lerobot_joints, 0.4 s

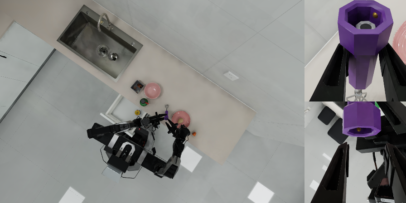R joints 6 113 -75 11 51 92, 410 -178 178, 36 81 -47, -78 -1 -63, 29. L joints -51 151 -91 -64 2 39, 444 -149 138, 69 -72 7, -55 -57 -61, 25. Camera 422 -28 1478, 5 3 -100, 49 -87 0
{"right_j1.pos": 6.2, "right_j2.pos": 113.3, "right_j3.pos": -74.8, "right_j4.pos": 11.3, "right_j5.pos": 51.0, "right_j6.pos": 92.5, "right_grip.pos": 31, "left_j1.pos": -50.6, "left_j2.pos": 150.7, "left_j3.pos": -91.5, "left_j4.pos": -63.9, "left_j5.pos": 1.9, "left_j6.pos": 38.9, "left_grip.pos": 27}

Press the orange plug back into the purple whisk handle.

{"right_j1.pos": 0.2, "right_j2.pos": 110.4, "right_j3.pos": -71.1, "right_j4.pos": 11.2, "right_j5.pos": 45.1, "right_j6.pos": 74.3, "right_grip.pos": 54, "left_j1.pos": -50.6, "left_j2.pos": 150.7, "left_j3.pos": -91.5, "left_j4.pos": -63.9, "left_j5.pos": 1.9, "left_j6.pos": 38.9, "left_grip.pos": 0}
